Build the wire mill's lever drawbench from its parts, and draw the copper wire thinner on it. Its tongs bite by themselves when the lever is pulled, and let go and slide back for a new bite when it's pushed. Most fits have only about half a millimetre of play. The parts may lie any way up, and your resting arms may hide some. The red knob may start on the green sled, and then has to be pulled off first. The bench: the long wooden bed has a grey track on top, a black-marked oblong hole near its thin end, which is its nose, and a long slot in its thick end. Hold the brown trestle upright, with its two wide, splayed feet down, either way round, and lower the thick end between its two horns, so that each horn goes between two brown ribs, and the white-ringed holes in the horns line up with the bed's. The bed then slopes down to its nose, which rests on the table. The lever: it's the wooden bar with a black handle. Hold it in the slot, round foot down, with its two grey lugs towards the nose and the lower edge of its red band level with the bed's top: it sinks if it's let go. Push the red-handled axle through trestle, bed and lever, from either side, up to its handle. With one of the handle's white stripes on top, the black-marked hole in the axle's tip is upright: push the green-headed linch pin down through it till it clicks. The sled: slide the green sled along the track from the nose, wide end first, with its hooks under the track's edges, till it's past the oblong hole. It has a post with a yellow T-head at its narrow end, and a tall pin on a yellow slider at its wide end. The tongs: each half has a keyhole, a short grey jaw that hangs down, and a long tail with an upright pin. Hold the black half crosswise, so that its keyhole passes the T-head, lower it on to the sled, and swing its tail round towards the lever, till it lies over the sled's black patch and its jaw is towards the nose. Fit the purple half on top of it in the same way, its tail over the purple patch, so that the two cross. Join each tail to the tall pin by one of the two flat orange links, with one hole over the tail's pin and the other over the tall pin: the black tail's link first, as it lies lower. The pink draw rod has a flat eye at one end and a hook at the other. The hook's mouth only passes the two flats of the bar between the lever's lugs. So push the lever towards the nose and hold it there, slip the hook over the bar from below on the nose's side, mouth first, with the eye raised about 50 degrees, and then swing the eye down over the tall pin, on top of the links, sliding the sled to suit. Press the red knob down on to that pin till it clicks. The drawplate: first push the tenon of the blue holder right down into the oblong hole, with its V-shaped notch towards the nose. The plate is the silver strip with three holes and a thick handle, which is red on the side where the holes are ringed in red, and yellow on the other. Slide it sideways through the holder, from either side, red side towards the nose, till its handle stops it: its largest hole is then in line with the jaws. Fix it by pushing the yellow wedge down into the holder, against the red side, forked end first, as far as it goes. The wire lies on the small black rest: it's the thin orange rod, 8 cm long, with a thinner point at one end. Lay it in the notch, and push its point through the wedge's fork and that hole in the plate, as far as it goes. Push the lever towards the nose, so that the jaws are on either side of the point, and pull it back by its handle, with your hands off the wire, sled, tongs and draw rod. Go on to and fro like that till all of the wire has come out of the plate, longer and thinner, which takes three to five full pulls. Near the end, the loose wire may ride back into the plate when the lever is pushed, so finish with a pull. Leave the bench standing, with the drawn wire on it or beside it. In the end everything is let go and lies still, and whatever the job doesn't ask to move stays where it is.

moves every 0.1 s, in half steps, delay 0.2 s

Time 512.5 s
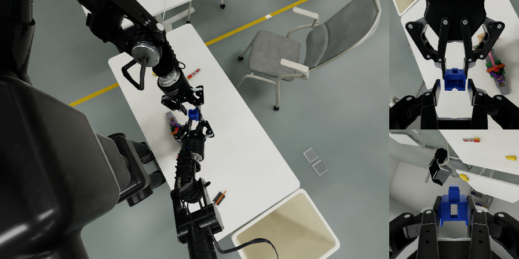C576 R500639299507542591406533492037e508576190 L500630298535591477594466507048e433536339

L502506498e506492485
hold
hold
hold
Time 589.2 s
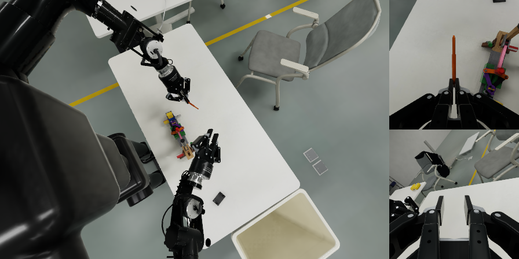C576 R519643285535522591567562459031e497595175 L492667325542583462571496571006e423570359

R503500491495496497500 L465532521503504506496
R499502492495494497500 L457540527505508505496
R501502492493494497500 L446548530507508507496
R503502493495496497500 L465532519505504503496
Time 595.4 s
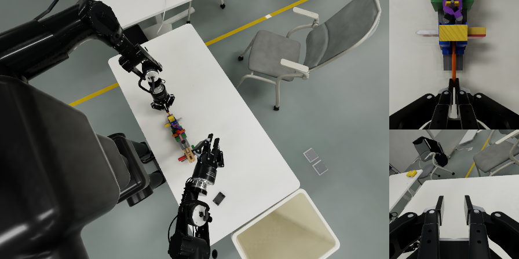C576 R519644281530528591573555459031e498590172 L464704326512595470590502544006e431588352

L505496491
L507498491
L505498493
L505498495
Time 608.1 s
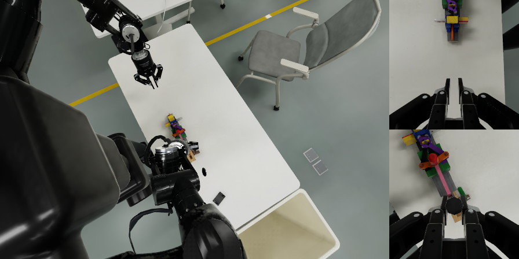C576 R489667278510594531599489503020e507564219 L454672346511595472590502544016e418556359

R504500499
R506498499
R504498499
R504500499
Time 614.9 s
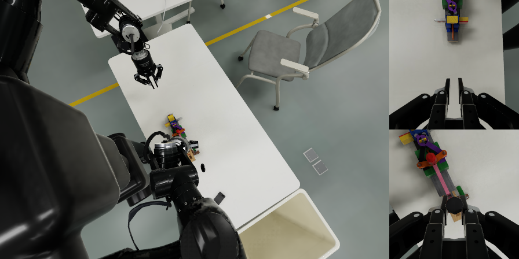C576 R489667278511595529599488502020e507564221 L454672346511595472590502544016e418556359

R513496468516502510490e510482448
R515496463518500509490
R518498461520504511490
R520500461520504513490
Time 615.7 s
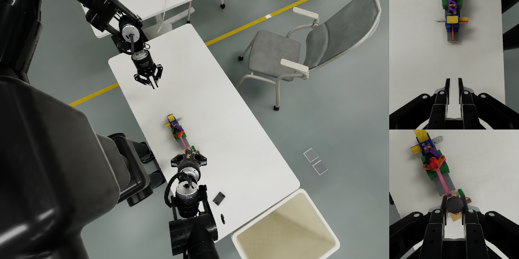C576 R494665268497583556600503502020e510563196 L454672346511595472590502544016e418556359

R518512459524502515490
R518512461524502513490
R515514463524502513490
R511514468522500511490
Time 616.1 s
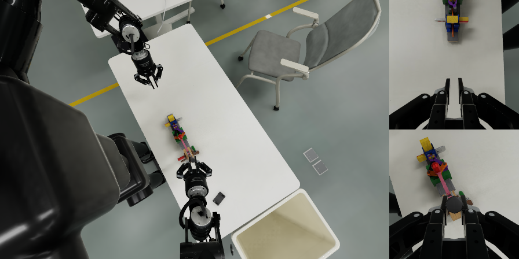C576 R498666262489570571599513502020e508567185 L454672346511595472590502544016e418556359

R507512477513500508490
R506510483509500507490
R504510485509500507490
R504510485509500505490
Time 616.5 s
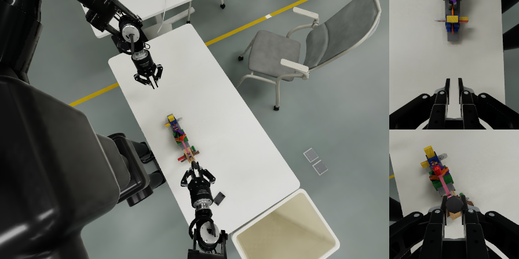C576 R500667257485559579598518504020e506573181 L454672346511595472590502544016e418556359

R502508488507500503490
R502506490505500503490
R504506489507500505490
R506506487507500505490
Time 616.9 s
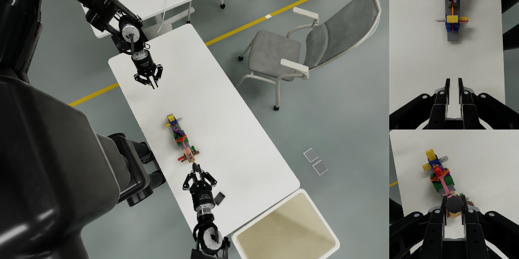C576 R501668255483553583597522506020e505577180 L454672346511595472590502544016e418556359

R505506491
R502504498
hold
hold
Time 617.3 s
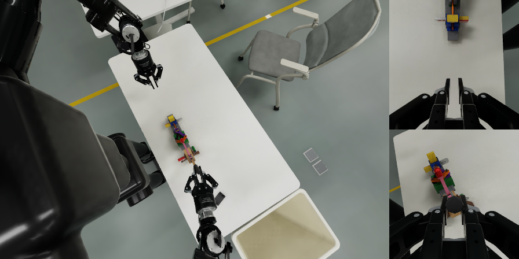C576 R502669253482550585597524507020e505580179 L454672346511595472590502544016e418556359

hold
hold
hold
R497494507493500495490
R494486513486500490490
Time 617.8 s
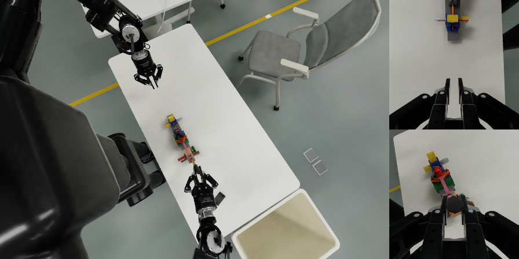C576 R502669253482550585597524507020e505579179 L454672346511595472590502544016e418556359

R491482522482500489490
R488482528482500489490
R485480533480498489490
R483480537478498487490
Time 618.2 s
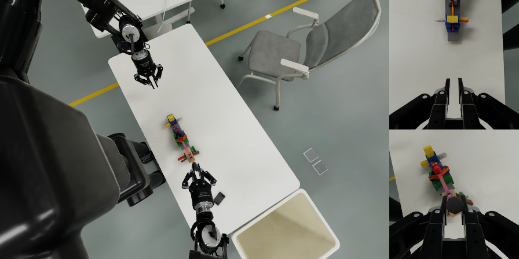C576 R500668256486559579598518504020e506573181 L454672346511595472590502544016e418556359

R480482541476496485490
R476482544474496486490
R473486547472496486490
R471490547473496484490
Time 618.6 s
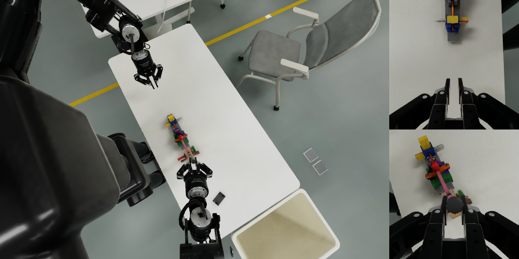C576 R498666261491572569599511502020e508566185 L454672346511595472590502544016e418556359

R471494547473496484490
R472498545472496486490
R472500541474494486490
R473502538476494487490
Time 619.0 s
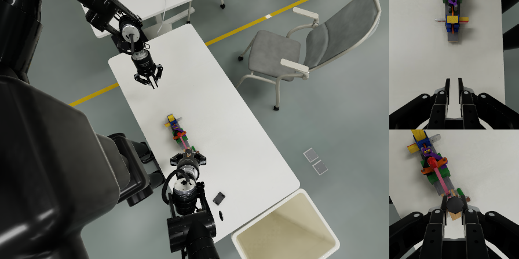C576 R494665270501587549600499499020e510562201 L454672346511595472590502544016e418556359

R476504532478496489490
R480506529480498491490
R486506516487498494490
R491504507e493500521 Le500498500
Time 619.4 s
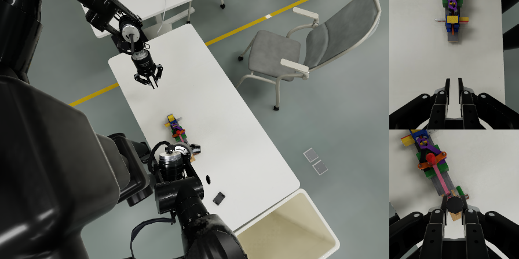C576 R490666276509594533599490501020e508562217 L454672346511595472590502544016e418556359

R496504501496500501490e497500509
R501500492502500502490
R504498483507500505490
R509498476511502508490
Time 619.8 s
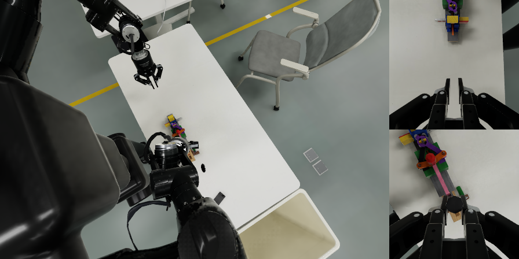C576 R489667278511595529599488502020e506562222 L454672346511595472590502544016e418556359

R512498472515502508490e511488452
R513498468518502509490e512488444
R513498464518502511490
R516500461518504511490
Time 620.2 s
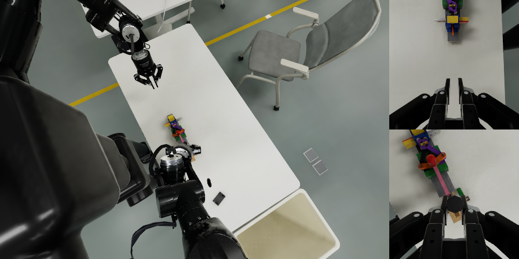C576 R491666275506592539600493501020e509561214 L454672346511595472590502544016e418556359

R518502459520504511490
R518504459522502513490
R518504457522502515490
R518506457522504515490
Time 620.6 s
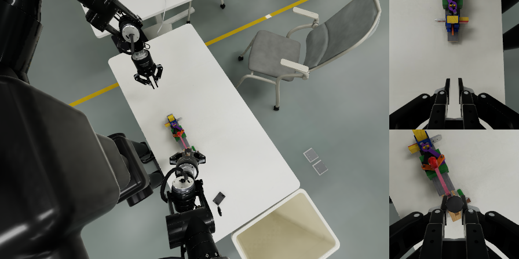C576 R494665269499585553600500501020e510562200 L454672346511595472590502544016e418556359

R516510457522504515490
R516512459524502513490
R514512459524500513490
R513514464522500515490
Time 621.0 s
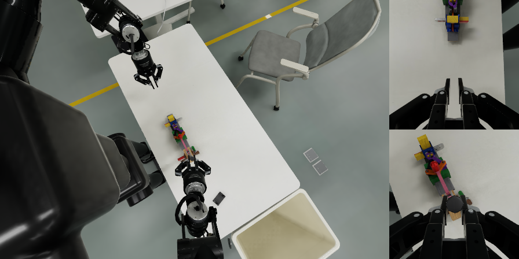C576 R497666263492573568599510501020e509565188 L454672346511595472590502544016e418556359

R509514468520500513490
R503512477513500508490
R501510482509500507490
R504508483509500507490
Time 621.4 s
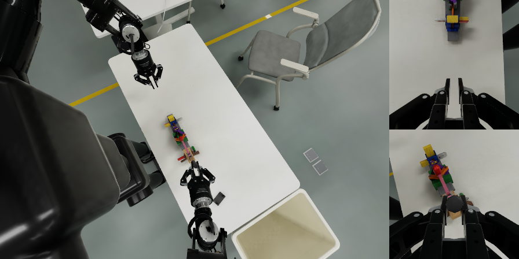C576 R500667257486560578598518504020e507572182 L454672346511595472590502544016e418556359

R502508486509500507490
R500508490507500503490
R500506490507500503490
R502506490509500505490
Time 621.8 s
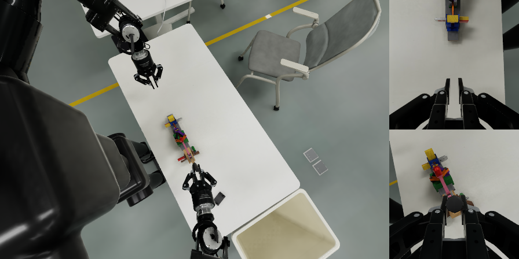C576 R501668255484555582598521505020e506575180 L454672346511595472590502544016e418556359

R504506489509500503490
R503504493
hold
hold
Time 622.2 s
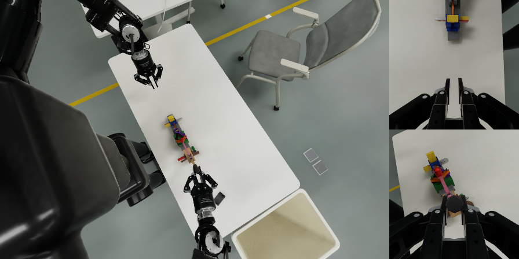C576 R502669253483550585597523506020e505579180 L454672346511595472590502544016e418556359

hold
R499494506493500497490
R496488515487500494490
R493482523482500491490
R488482528482498491490
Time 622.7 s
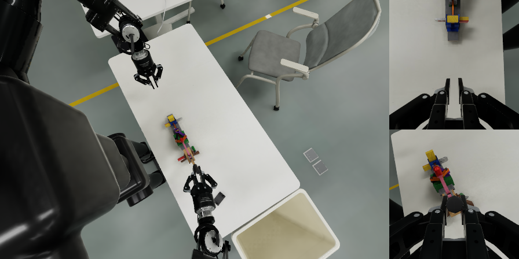C576 R501669254484553584597522505020e505577180 L454672346511595472590502544016e418556359

R485482533480498489490
R483480537478498487490
R480482541474496486490
R476484544474496486490
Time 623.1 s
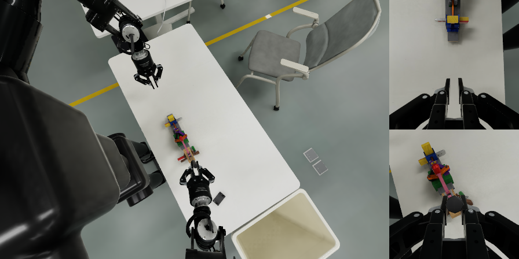C576 R499667258487564576599517503020e507570182 L454672346511595472590502544016e418556359

R472488545473496484490
R470490545473496484490
R472494543472496486490
R474498542472496486490
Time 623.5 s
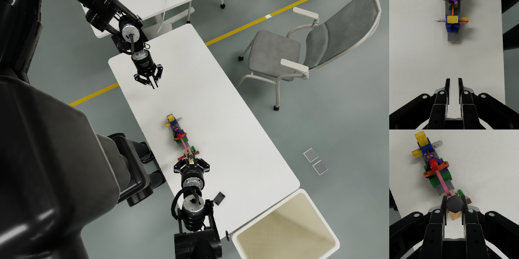C576 R495665266496580559600505500020e509563194 L454672346511595472590502544016e418556359

R474500540474494486490
R473504536476494485490
R478506532478496489490
R482506527480496491490
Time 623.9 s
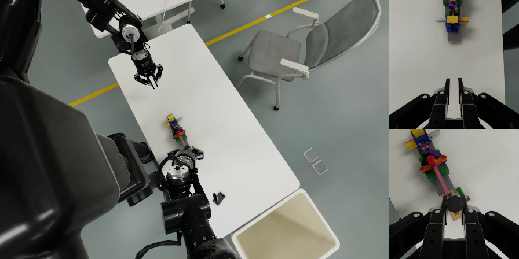C576 R492666273505591541600495500020e509561210 L454672346511595472590502544016e418556359

R488506514485498494490
R491504505493498497490e493502521 Le500498500
R496504499496500499490
R500502490502500502490
